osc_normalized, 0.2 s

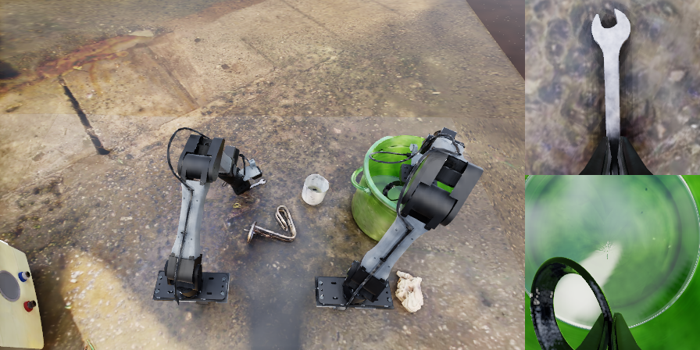R 331 -448 226, 10 -6 -99, -20 -98 4, 5. L 438 112 16, 20 -37 -91, -86 -50 1, 8. Camera -163 9 1042, 54 3 -84, 4 -100 -1

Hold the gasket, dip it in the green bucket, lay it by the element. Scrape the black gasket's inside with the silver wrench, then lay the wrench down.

[-0.002, 0.014, 0.157, -0.013, -0.024, 0.000, 1.00, 0.000, 0.000, 0.004, 0.002, 0.002, -0.005, 0.58]
